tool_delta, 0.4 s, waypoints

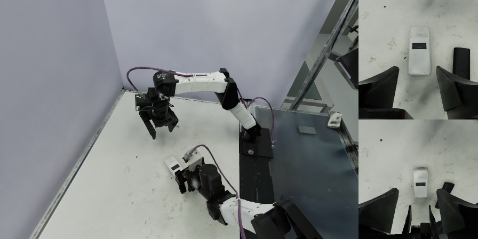R -69 658 546, -16 97 21, 85 3 53, 68. L 28 749 402, -53 39 76, 82 0 57, 71. Camera 826, 1 73 68, 100 -1 0

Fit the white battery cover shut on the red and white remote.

R496502515496498496501 L516501476500502500501
